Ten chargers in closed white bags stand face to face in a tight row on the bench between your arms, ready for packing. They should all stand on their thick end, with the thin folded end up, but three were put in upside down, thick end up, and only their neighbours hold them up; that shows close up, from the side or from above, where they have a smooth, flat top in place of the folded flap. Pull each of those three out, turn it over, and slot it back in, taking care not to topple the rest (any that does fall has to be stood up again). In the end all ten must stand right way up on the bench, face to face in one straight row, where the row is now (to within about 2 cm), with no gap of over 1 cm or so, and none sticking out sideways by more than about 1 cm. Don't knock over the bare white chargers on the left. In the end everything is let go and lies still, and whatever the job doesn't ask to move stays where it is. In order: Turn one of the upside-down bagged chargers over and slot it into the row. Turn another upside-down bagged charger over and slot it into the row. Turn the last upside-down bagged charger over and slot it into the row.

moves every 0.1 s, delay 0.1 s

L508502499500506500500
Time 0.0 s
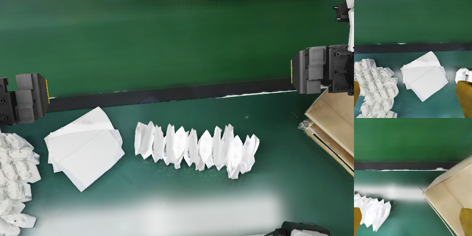C573 R560630310495588547600501509094 L433628299497587549600500506094

L517504498499511501500
L533508497498523502500
L546509495499531502500
L554510492499538502500
L558509490499541502500
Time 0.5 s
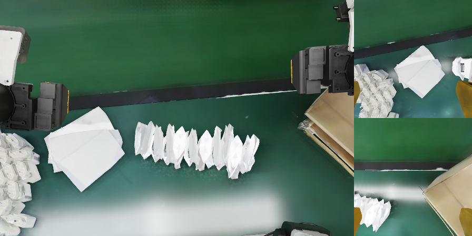C573 R560630310495588547600501509094 L442632299505589545599502484094

L560508490499543502500
L560509490499543502500
L560511491499543501500
L559514491497543501500
L559516491496543502494
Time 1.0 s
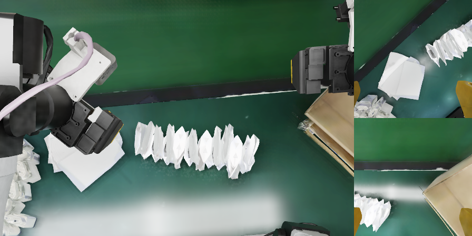C573 R560630310495588547600501509094 L465637297523591534576505435094

L559515491496543502494
L559512491497543501500
L559508492499543500500
L556504493500541499500
L553502493500539498500
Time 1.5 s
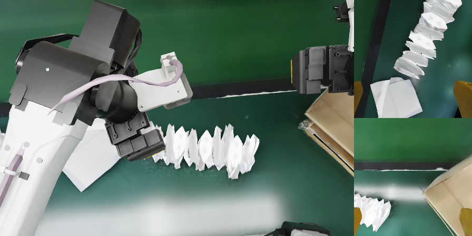C573 R560630310495588547600501509094 L488645295531595510530500404089

L546501494500534498500
L541500494500530497500
L532498495500523496500
L526496496500518496500
L518494497501512496500
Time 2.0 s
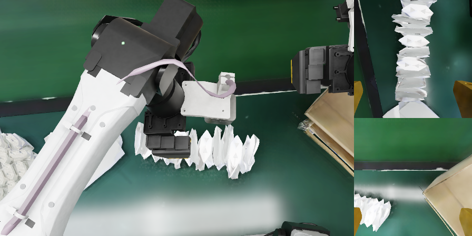C573 R560630310495588547600501509094 L503649294530595495492497400089

L513493497501508496500
L510493497501505496500
L509493497500503496500
L509493497500503496500
L509493497500503496500
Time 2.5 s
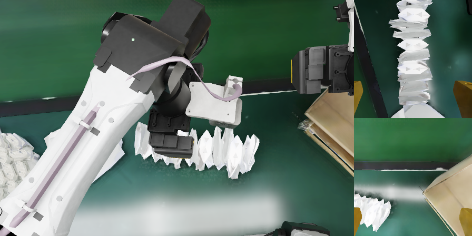C573 R560630310495588547600501509094 L504649294530595494485498401089

L507495497500502497500
L505498498
L502499499
hold
hold
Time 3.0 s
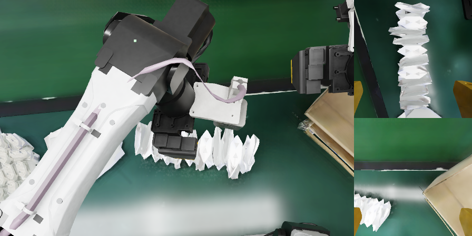C573 R560630310495588547600501509094 L507647293533594493483499401089

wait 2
L497513500
L494526500
L487551496498499500500
L480562492499498500500
L479560490
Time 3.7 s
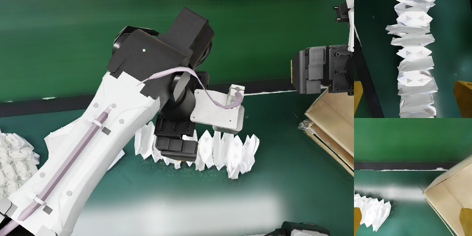C573 R560630310495588547600501509094 L507660294533594492482498402089

L480554492
L486543494
L489535495
L491524497
L492519497
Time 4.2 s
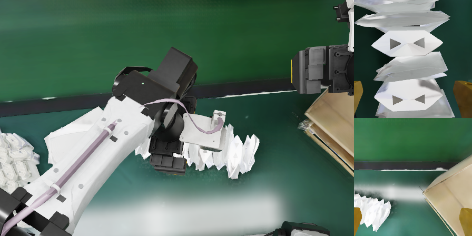C573 R560630310495588547600501509094 L503681292533594492483498402089

L492511498
L492507498
L492505498
L492505498
L492505498
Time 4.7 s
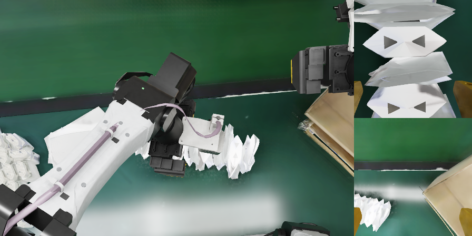C573 R560630310495588547600501509094 L503684291533594493483498402089

L494502499
L497499500
L499498501
L500497501
L500497500
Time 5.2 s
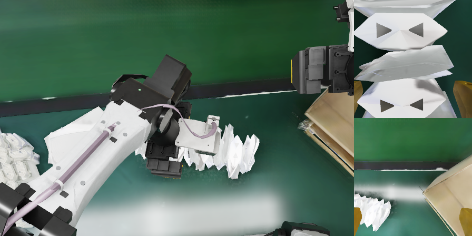C573 R560630310495588547600501509094 L501685291533594492484497401089

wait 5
L501499502
L503497504
L503497504
L503497504
L503496505
L503497505
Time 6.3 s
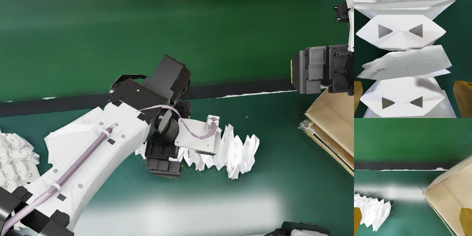C573 R560630310495588547600501509094 L501684291533594493484498401089

L503498504
L502500502
L501502501
L500502500
hold
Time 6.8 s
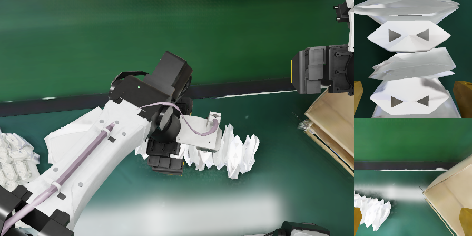C573 R560630310495588547600501509094 L502683292534594494484499401089

hold
hold
L500500500500499500495
L500500500500499499495
L500500500500499499490
L500501499499499500490
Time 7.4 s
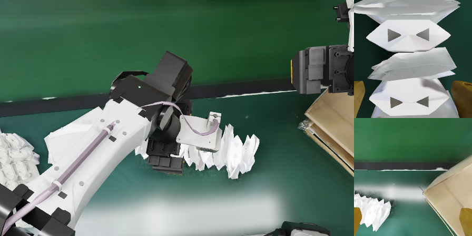C573 R560630310495588547600501509094 L502683292534594493484499401083

L500501499499499500490
L500501499499499500490
L500501500500500500490
L500501499500500500490
L499501499500500500490
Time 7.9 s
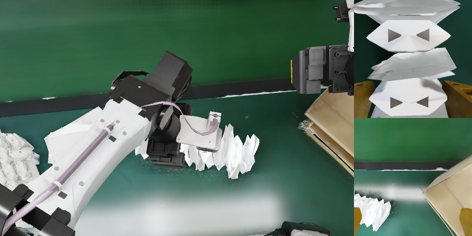C573 R560630310495588547600501509094 L502683292534594493484499401063

L499501499500500500490
L499501499500500500490
L499501499500500500490
L499501499500500500490
L499501499500500500490
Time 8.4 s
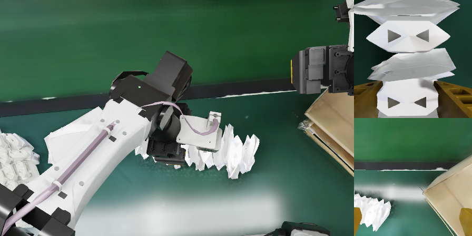C573 R560630310495588547600501509094 L502683292534594493484498401048

L499501500500500500495
L499501499500500500495
L502494503500500500495
L504487506501500500505
L505474508
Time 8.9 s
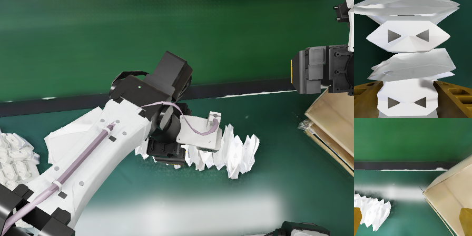C573 R560630310495588547600501509094 L502683292534594493484498401047

L507463511504500498500
L507454512505500497500
L506448510505500497500
L504438509504500498500
L502433509504499498500
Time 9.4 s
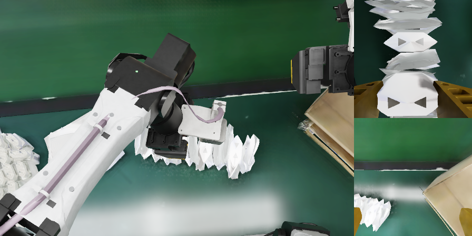C573 R560630310495588547600501509094 L503669293533594492484497401047

L496449508498493495500
L490470507490486492500
R494502503502502505500 L487487503480479489500
R488504507503503510500 L491491501476476486500
R476507512506506520500 L495489500474474483500
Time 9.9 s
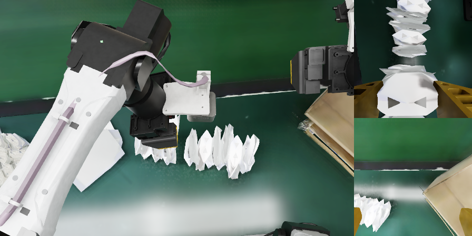C573 R560631311495588547600502508094 L497655294541590487501485401047

R465507515509509528500 L496489498473474482500
R454508512508509536500 L495490496471473481500
R448507509507508541500 L495492495470473481500
R445506504504506544500 L495491496470473481500
R443505499502505546500 L496489498471473481500
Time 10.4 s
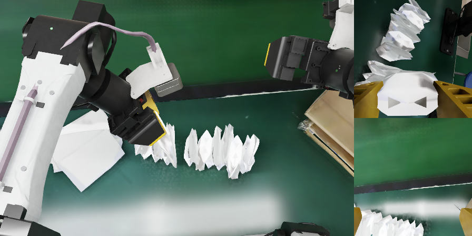C573 R548637318472576558594534500094 L491653293565573479529451418047

R443504492500503547500 L495487499472473480500
R443504487498501548500 L494487499472472480500
R444504480494497548500 L494485500472472481500
R445505474490494548500 L493482500473472481500
R447506467487491547500 L493480500474472481500
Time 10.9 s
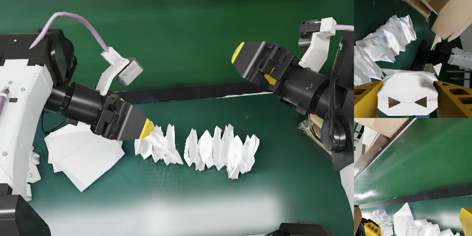C573 R529641317440548564563578501094 L486652292586549484539418458047

R449507462485489546500 L492479500475472481500
R453508455483487544500 L492478500477473482500
R456512451479485543500 L492479502478475483500
R462514450477484538500 L494481503481478485500
R468517452474484533500 L495483503483481487500
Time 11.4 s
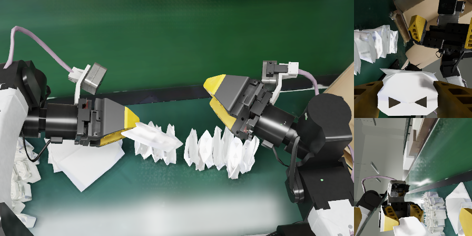C573 R511644303415509552513599503094 L481649292596529505529404500047

R477514463476487525500 L497484502485486489500
R484511473480490519500 L498485502488489490500
R484505487485494511500 L500489502493494493500
R481502495489496506500 L500490501496496495500
R479499502494499503500 L501491500499498497500
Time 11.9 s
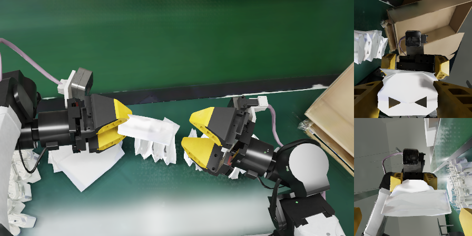C573 R502648290407494536487598484094 L479647293596521516518403518047

R479494507498502502500 L501492500
R482490509500503502500 L501492499
R484485511502504502500 L501492499
R490481510504504503500 L501494500
R495483508504503502500 L500496500
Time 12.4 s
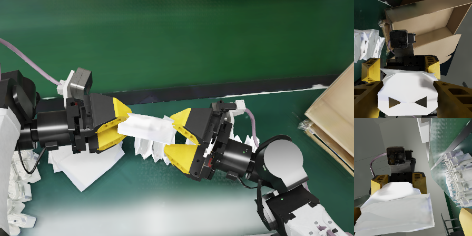C573 R494652289406498535488596475094 L480645293597520517516403520047

R498484507504503502500 L500497500
R498484505504502502500
R497485505504501502500
R497485504504501502500
R498488503504500502500
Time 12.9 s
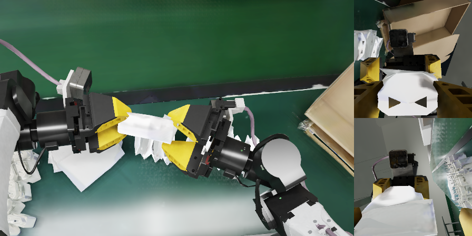C573 R494650291407496537487596477094 L480645293597519518515403519047

R499493502
R499497501
hold
hold
hold
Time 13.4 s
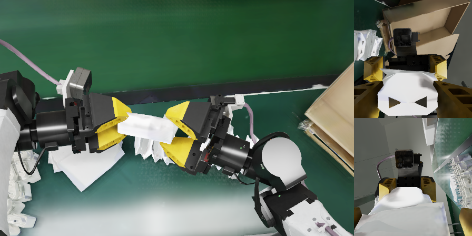C573 R493648291407494537485597479094 L480645293597518518515403519047

hold
hold
R500497497499503499500
R500495495499505498500
R501490494501508499500
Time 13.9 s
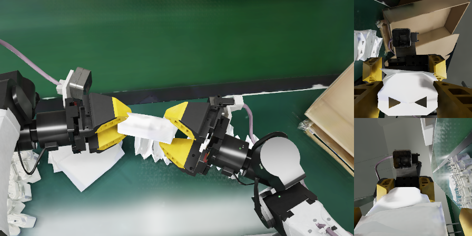C573 R493649290407496537487596477094 L480645293597518518515403519047

R503487497503510499500
R504492501502509499495
R504494504502507500495
R503497505501505500490
R502500503501503500490
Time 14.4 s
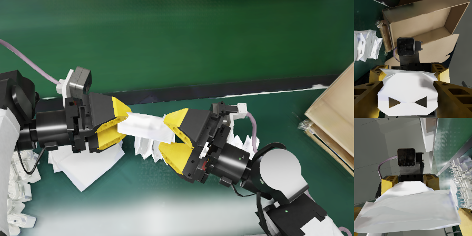C573 R493646288410497544486597479088 L480644293597518518515403519047

R502500501501502500490
R501500501501501499490
R501500500500500499490
R500500500500500500490
R500499500501500500490
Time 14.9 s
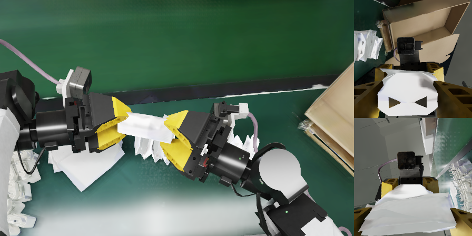C573 R493646289411498545486597479068 L480644293597519518515403519047

R500499500501500500490
R500500500500500500490
R500500500500500500490
R500500500500500500490
R500500500500500500495
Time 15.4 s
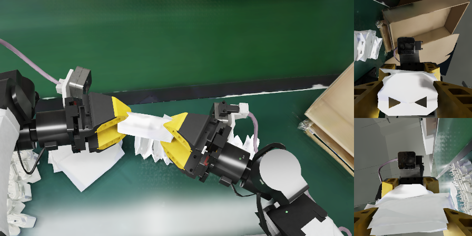C573 R493646289411497545486597479057 L480644293597518518515403518047

R500500500500500500495
R500500500500500500495 L500501500499500500539
R500500500500500500505 L500501500499500500539
R507500498 L494501502499498500520
R513500497 L489501504499495500500
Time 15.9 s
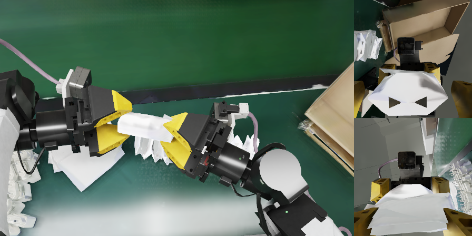C573 R494646289411497545486597479057 L479644293597518518515403519085

R514500497505495494500 L482501508501492500500
R512504499509490486500 L478502510501490500500
R503502499515484478500 L478502509501491500500
R496495498522479475500 L480501508500492500500
R493493498527475473500 L486501506501494500500
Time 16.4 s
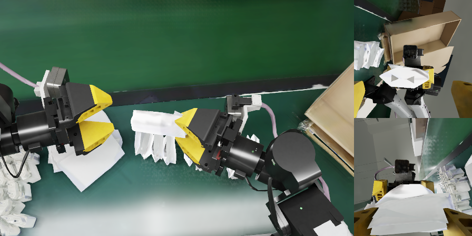C573 R499647291410510542503598483057 L471644296594519530512403521085

R494493499529473473500 L489502506500495500500
R495493499531472474500 L494502504
R496492500533471475500 L497502502
R498492502535471476500
R498494505535471476500
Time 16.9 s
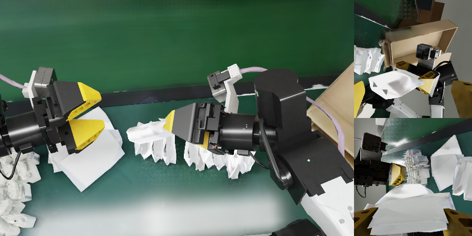C573 R497648291410541517543590509057 L468644297592519535512403521085

R499499506533470476500
R499503506531470476500
R500507506530470476500
R501509505528470475500
R502510505526470475500
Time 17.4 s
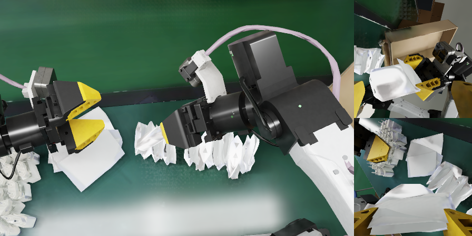C573 R497648292424566502556563553057 L468644297592519535512403521085

R503511505524470474500
R504513505522470474500
R505514505520470474500
R507514505518471475500
R508514504516472477500
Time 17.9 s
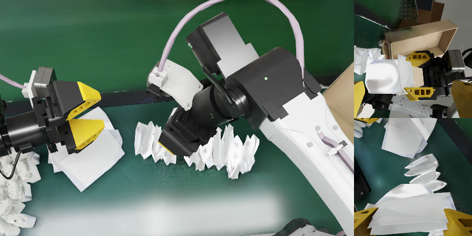C573 R497650292450587498543526587057 L468644297592519535512403522085

R507512504514476480500
R506511503511479482500
R506509502508485486500
R505508502505489489500
R504506501502493493500
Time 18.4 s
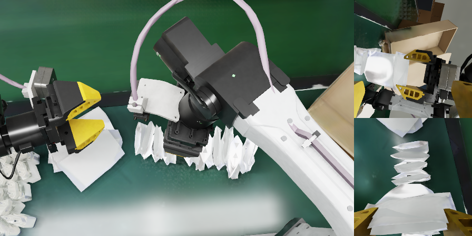C573 R499653292471596503519503598057 L468644297592519535511403522085

R502505500500496496500
R501505499499498498500
R500504498
R500504498
R499504498
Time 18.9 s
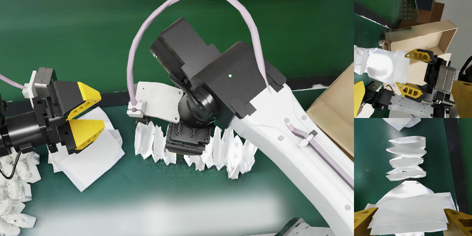C573 R500654293475597505514499599057 L468645297592519535511403522085

R499504498
R499503498
R500502498
R500501498
hold
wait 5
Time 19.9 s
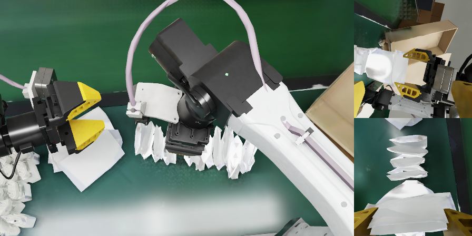C573 R500654293475597503514500599057 L468645297592519535511403522085

hold
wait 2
R500507498
R500514496
R500523497
R500526497
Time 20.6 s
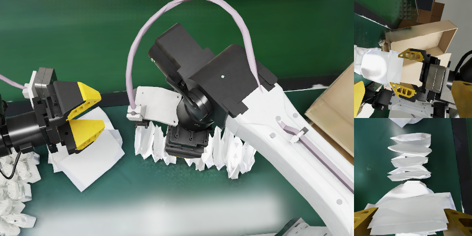C573 R499658292476597502513502599057 L468645297592519535511403522085

R500528497
R499529498
R500518498
R501516499
R499515501
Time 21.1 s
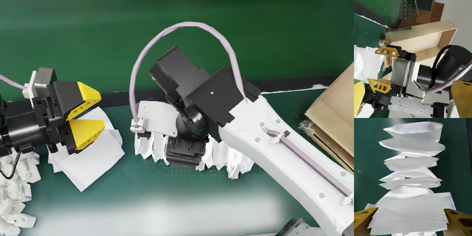C573 R499671291476597501513502599057 L468645297592519535511403522085

R499517500
R500511499
R500509500
R499508502
R499509502
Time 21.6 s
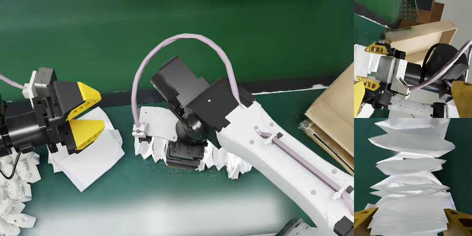C573 R499677291476597501513502599057 L468645297592519535511403522085

R499509501
R500509501
R500510501
R499510502
R500508501
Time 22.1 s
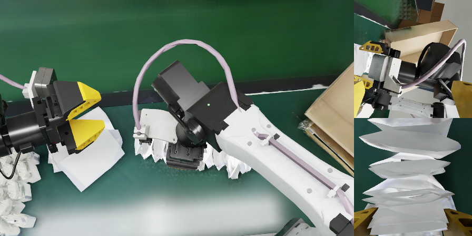C573 R499681291475597502513501599057 L468645297592519535511403522085

R500506501
R500505501
R499504502
R500504501
R500504501
R500503501
